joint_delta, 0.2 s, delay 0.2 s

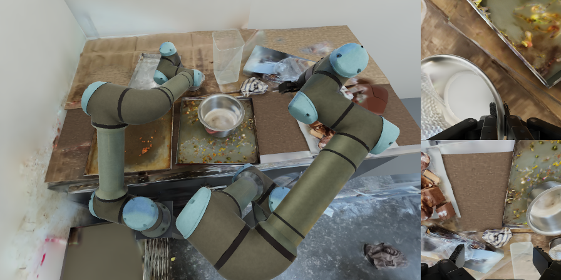R joints 44 -128 112 -96 -71 -41, 369 -335 713, 47 -1 -88, 1 100 -1, 88. L joints 71 -49 78 -131 -95 -64, 764 119 352, 15 -15 -98, -69 69 -21, 9. Camera -133 1 1321, 46 -1 -89, -6 -100 -2

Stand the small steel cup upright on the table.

L500507502491500500491
